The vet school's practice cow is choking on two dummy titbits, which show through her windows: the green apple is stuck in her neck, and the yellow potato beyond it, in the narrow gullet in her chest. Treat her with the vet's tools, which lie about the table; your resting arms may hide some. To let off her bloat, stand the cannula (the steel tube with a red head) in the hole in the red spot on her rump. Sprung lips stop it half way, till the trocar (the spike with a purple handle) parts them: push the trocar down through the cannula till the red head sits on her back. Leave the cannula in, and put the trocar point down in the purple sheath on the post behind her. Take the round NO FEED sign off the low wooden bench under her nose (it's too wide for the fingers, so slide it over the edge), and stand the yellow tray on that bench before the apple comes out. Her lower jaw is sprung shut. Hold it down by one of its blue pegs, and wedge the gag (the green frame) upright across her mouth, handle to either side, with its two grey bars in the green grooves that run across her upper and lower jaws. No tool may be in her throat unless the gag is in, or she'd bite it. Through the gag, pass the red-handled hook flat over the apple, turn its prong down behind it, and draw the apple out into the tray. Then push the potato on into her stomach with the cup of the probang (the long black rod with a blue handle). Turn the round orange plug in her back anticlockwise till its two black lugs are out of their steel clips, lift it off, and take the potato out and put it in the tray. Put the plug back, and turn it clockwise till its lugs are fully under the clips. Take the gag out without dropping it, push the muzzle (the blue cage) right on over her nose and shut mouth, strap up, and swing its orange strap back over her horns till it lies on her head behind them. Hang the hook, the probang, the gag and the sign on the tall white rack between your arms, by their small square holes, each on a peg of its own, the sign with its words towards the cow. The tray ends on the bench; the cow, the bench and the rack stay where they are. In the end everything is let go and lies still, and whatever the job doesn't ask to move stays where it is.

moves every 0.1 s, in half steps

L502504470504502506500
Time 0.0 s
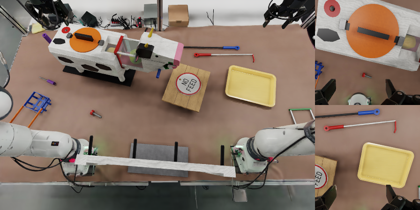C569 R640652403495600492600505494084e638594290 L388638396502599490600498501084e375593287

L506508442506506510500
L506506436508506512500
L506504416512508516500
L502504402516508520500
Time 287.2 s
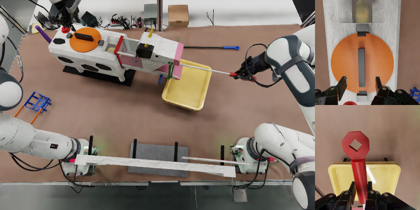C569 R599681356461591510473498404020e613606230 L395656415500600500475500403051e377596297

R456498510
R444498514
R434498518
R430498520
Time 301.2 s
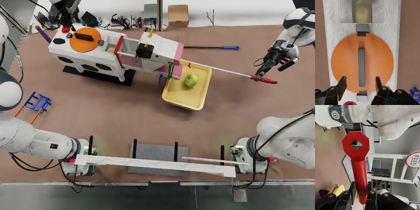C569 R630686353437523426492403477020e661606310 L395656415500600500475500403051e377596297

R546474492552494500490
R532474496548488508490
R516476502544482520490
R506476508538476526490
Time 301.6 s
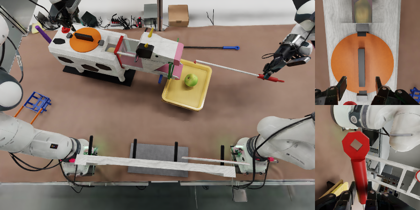C569 R635681352440539430499412452020e655600302 L395656415500600500475500403051e377596297

R498476512536474530490
R496474516534472532490
R496470522534472534490
R494464526534472534490
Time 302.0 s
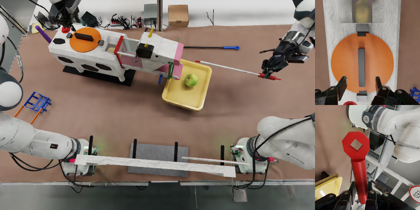C569 R634679353443542429520424439020e652599301 L395656415500600500475500403051e377596297

R490458530534472534490
R486452532532472536490
R478448534532472536490
R472446536532474538490
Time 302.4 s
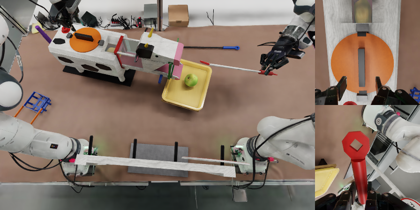C569 R632675355446545429538438431020e651598300 L395656415500600500475500403051e377596297

R462444538532474540490
R452442542530476542490
R442438544530478544490
R436436546530478544490
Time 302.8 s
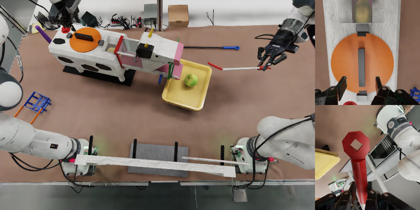C569 R627671359449549429557458430020e650598301 L395656415500600500475500403051e377596297

R434434546528476546490
R432434546528476546490
R428432544528476546490
R426432544528476548490
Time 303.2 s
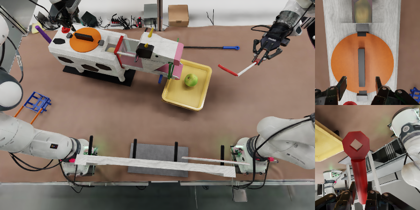C569 R617664364450551431574484435020e648598301 L395656415500600500475500403051e377596297

R426430542526476548490
R424430542526476548490
R422430542526474548490
R422428540526474550490
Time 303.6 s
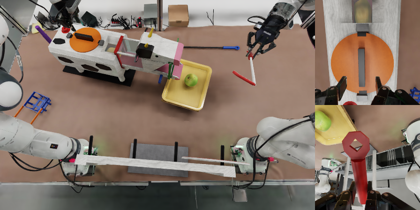C569 R608658366450553432582506444020e647598302 L395656415500600500475500403051e377596297

R420428540524474550490
R420428538524474550490
R420430538524472550490
R422430536524472550490
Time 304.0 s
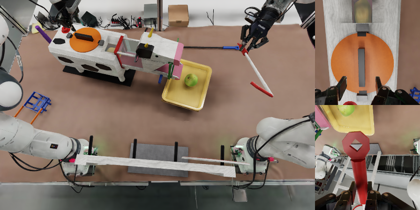C569 R596650368451554432587532462020e645598302 L395656415500600500475500403051e377596297

R420430534524472550490
R420428532524472550490
R422426528522472550490
R422426524522472550490
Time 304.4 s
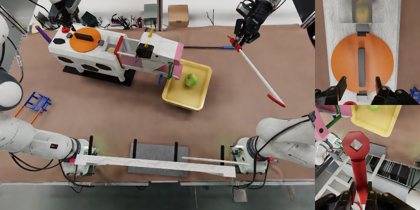C569 R587644369451555432584549480020e644599304 L395656415500600500475500403051e377596297

R422426520522470550490
R424426518522470550490
R426426514522470550490
R426424510522470550490
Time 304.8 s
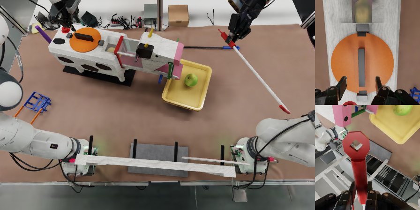C569 R575636368453557432574567505020e642599305 L395656415500600500475500403051e377596297

R448438512512478540490
R468452516504488528490
R484462520496496522490
R492468522492500518490
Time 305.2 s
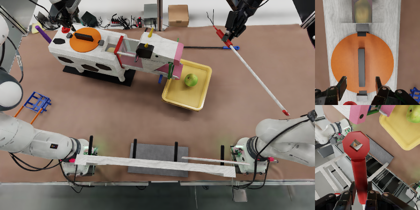C569 R571633367454558433568572515020e641599305 L395656415500600500475500403051e377596297

R494470522492500518490
R492470522492500516490
R492468520492500516490
R492468520492500516490
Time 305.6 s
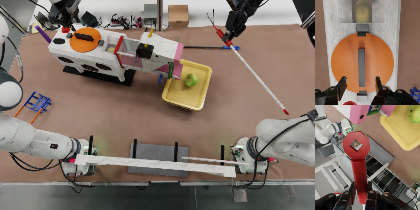C569 R571633368453557432567572515020e641600306 L395656415500600500475500403051e377596297

R492468518492500516490
R490468518492500514490
R490468518492500514490
R490468518492500514490
R492468518492500514490
R492470518492500514490
R494474516492502512490
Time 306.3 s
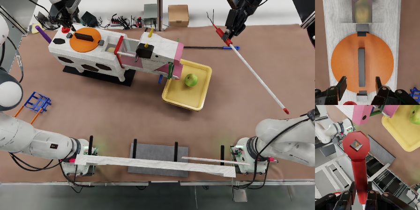C569 R570632368453556432566574515020e641600307 L395656415500600500475500403051e377596297

R496476514492502510490
R496476512492502510490
R496476512492502510490
R496476512494502508490
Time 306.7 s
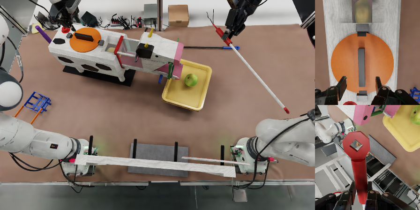C569 R570632369452556432565574515020e642600307 L395656415500600500475500403051e377596297

R498478512494502508490
R498478512494502508490
R498478512494502508490
R498478512494502508490
R498478512494502508490
R500482510494502506490
R482474500502490514490
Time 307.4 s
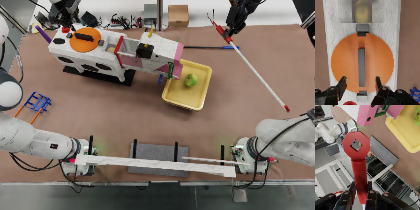C569 R570630370450554432564576514020e642601308 L395656415500600500475500403051e377596297

R464466490512480522490
R448460478522470530490
R442458470528466532490
R442458466530464534490
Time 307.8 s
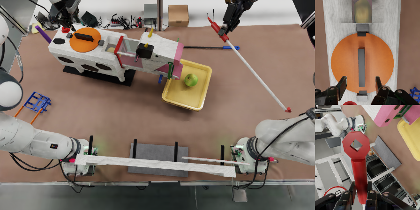C569 R564626368451553431552582526020e641602310 L395656415500600500475500403051e377596297

R444460466530464534490
R448464466530464534490
R448466466530464534490
R450470464530464536490
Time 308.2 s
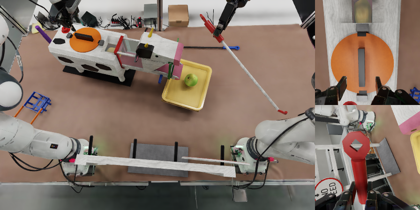C569 R555619361455556430529583548020e638601309 L395656415500600500475500403051e377596297

R450472462530464536490
R452476460528464534490
R452478458528464534490
R452482454528464534490
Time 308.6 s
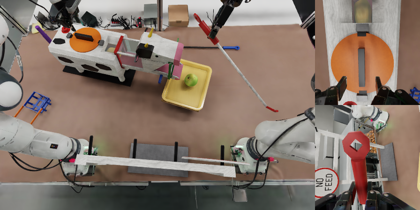C569 R548614355459557429504579561020e636601309 L395656415500600500475500403051e377596297

R452484452528464534490
R454488446528462532490
R454490442528462532490
R454494438528462532490
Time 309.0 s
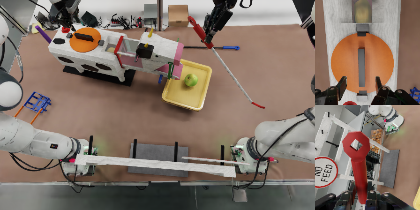C569 R542611347463557427477570567020e634601308 L395656415500600500475500403051e377596297

R454498436526464532490
R454502432526464532490
R452506428524464532490
R452512422522462532490
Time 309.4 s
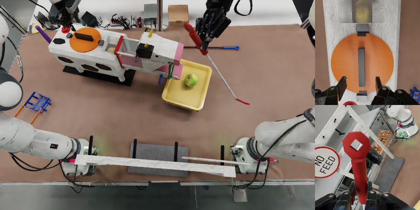C569 R536608337468558425451557566020e631600306 L395656415500600500475500403051e377596297

R450518416520462532490
R450524410516462532490
R450528408514464532490
R462530432510476522490
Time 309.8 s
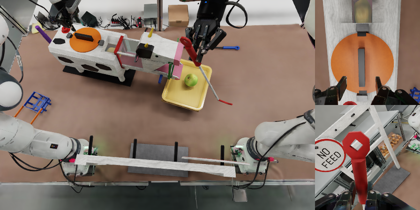C569 R530608324474557422429543556020e629598302 L395656415500600500475500403051e377596297

R464532432508478522490
R464532426506476524490
R466532434506480522490
R466536426506478520490
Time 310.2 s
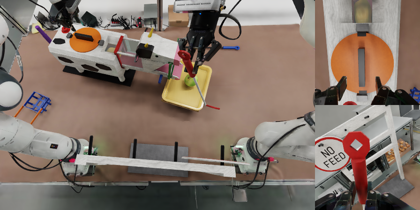C569 R526608315477554419418535546020e627597298 L395656415500600500475500403051e377596297

R464538422504478522490
R464538426504480520490
R464540420502480522490
R462542416502478522490
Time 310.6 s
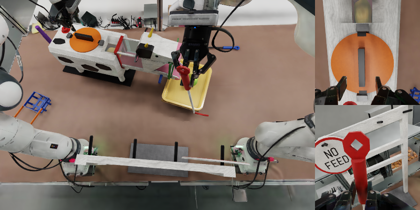C569 R522608302483550415408524532020e625596294 L395656415500600500475500403051e377596297

R462542420502480522490
R462544416502480520490
R460544412500480522490
R462542416500480520490
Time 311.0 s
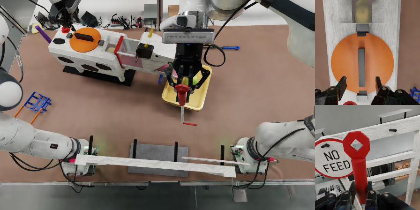C569 R518610290489546412403513519020e623595290 L395656415500600500475500403051e377596297

R464544420500484518490
R470544428502488514490
R474542438502492512490
R476544450504496510490
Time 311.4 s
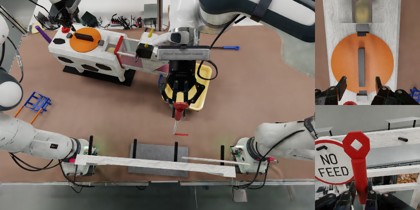C569 R515611280493542410401506510020e621595288 L395656415500600500475500403051e377596297

R480542466506498506490
R484542472508502502490
R486540474506502500490
R488540476506504500490
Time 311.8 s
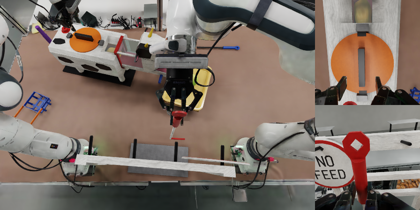C569 R514612274494541409400503508020e620594283 L395656415500600500475500403051e377596297

R492542478508504500490
R492544480508504498490
R492544482510504498490
R492544480508504498490
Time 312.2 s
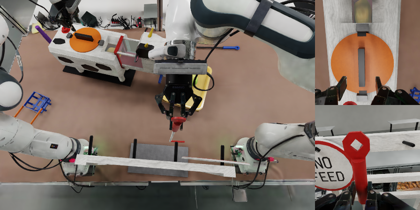C569 R513613271495542409400503507020e618594279 L395656415500600500475500403051e377596297

R494540486506504500490
R494538494506504500490
R494538498506506500490
R496534500506504498490
